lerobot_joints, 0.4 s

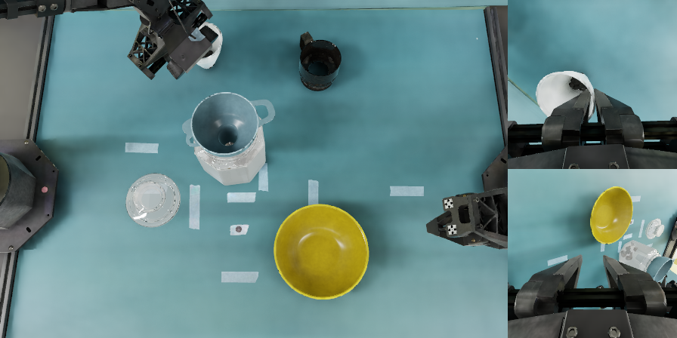R joints 31 -41 54 -21 50 -50, -75 -240 172, -1 54 -84, -2 84 54, 29. L joints 41 13 22 -14 44 97, 251 141 54, 1 -25 -97, -70 69 -19, 2. Camera -168 -15 779, 28 5 -96, 2 -100 -4
{"right_j1.pos": 31.1, "right_j2.pos": -41.1, "right_j3.pos": 54.2, "right_j4.pos": -20.7, "right_j5.pos": 49.9, "right_j6.pos": -49.7, "right_grip.pos": 47, "left_j1.pos": 40.9, "left_j2.pos": 12.9, "left_j3.pos": 22.0, "left_j4.pos": -13.9, "left_j5.pos": 44.5, "left_j6.pos": 97.0, "left_grip.pos": 3}

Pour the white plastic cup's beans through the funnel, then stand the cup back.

{"right_j1.pos": 31.1, "right_j2.pos": -41.1, "right_j3.pos": 54.2, "right_j4.pos": -20.7, "right_j5.pos": 49.9, "right_j6.pos": -49.7, "right_grip.pos": 49, "left_j1.pos": 39.8, "left_j2.pos": 6.2, "left_j3.pos": 16.0, "left_j4.pos": -10.0, "left_j5.pos": 55.9, "left_j6.pos": 87.1, "left_grip.pos": 2}
